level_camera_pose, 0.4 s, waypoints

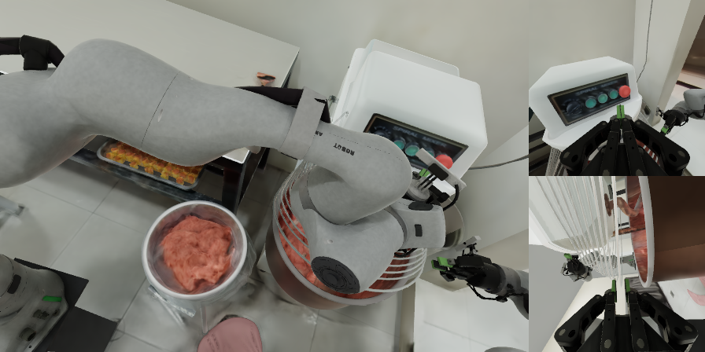R 623 734 235, -98 -9 19, -11 99 -11, 19. L 399 439 322, 72 19 67, 68 0 -74, 0. Camera 1423, 13 83 54, 99 -16 0
R656683309402491519489599489019 L600610330572519567568500426000

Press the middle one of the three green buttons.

R656684309402491519488599488020 L594609327570519569571500429000
